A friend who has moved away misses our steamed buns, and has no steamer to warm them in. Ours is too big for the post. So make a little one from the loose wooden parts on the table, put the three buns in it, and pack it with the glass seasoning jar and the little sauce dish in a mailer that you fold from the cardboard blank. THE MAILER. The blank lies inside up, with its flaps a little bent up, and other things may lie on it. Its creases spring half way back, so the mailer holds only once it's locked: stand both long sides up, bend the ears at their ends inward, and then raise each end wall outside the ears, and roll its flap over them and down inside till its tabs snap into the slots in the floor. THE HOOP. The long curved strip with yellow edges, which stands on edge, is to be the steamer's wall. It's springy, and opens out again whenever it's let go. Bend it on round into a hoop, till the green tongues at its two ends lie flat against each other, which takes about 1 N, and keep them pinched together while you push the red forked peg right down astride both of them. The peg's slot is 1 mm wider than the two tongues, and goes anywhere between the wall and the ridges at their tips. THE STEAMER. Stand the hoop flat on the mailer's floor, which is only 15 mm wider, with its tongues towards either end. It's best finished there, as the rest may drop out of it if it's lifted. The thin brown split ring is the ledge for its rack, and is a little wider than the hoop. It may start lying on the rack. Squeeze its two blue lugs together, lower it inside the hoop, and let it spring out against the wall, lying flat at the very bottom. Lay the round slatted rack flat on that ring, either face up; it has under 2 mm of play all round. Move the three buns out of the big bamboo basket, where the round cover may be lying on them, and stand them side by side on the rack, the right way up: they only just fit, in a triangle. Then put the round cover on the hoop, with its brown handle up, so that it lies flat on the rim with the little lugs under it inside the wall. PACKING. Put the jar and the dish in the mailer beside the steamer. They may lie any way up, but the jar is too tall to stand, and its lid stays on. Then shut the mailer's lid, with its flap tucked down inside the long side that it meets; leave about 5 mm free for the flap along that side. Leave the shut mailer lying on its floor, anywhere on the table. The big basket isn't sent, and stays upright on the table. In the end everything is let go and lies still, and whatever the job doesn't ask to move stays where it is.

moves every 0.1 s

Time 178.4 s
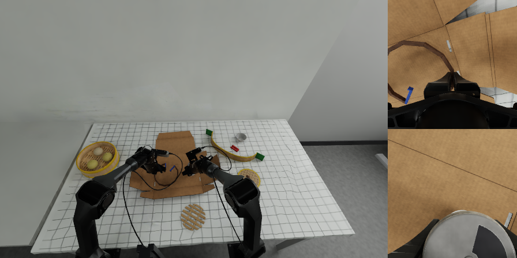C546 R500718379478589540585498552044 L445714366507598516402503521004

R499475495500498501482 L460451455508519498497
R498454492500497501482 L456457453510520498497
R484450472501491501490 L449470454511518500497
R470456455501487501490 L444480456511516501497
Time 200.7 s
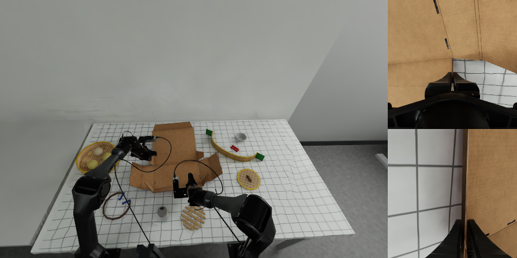C546 R499713355492583555484444582003 L439709385526594522404525510003

R503502500491501498500 L501501496500498502498
R504501500483502497500 L501500496502496505498
R503500501477502496500 L504500494503495506498
R504501500475502496500 L505501492504495507498
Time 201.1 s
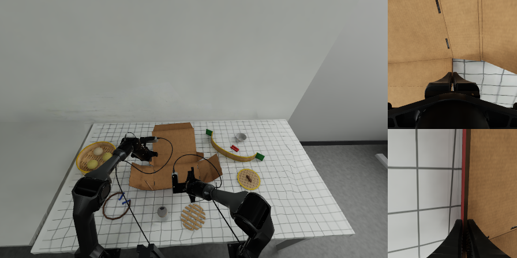C546 R498712356494591541484458590003 L440709384521595524402520507003

R505503499474502496498 L505501490507496506498
R506504498474502496498 L505502487509497505498
R505504498473503496498 L503502486512500503498
R505504498473503496498 L502502486514502501498
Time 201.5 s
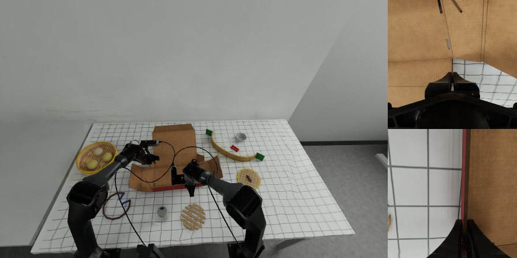C546 R498712356498599514484485598003 L441710381516592535401515506003

R506504497480503497498 L501503486516505500498
R507505495486503498498 L501503486518507499498
R506505494492503498498 L500504487519508499498
R505505494495504498498 L499504487520509499498
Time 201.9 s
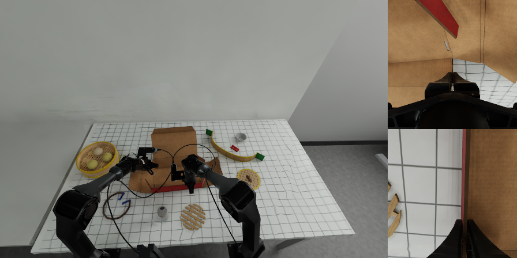C546 R498713355499600502484498599003 L441711377520584551402514515003

R505504494496504499498 L499505487520509499498
R505505493497504499498 L500506487521509500498
R505505491497504498498 L499507487520510500498
R505504490497505499498 L499507487519511500498
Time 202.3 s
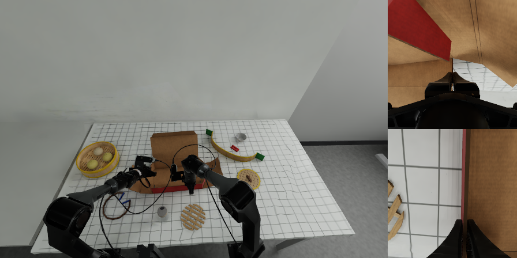C546 R498713354499600501485499599003 L440713374526570567404510527003

R505503491497505499498 L498507488518512500498
R505503493498504499498 L497508489518512500498
R504503495498503499498 L497506492512508500498
R504503496498503499498 L498504496507504500498
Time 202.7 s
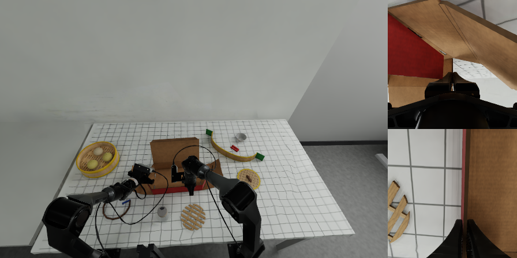C546 R498713353499600500486499599003 L440715371534558574408504539003

R504503496498503498498 L499503499
R504503497498503498498 L499502499
R504502498499503499498 L499502499
R504502498 L499502499
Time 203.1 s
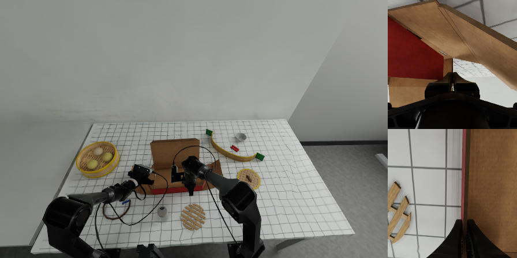C546 R498714352499600500487500599003 L440715371535557575409503540003

R504502499 L499502500
R503501499 L499502500
R503501500 L498502500
R503501500 L498501500
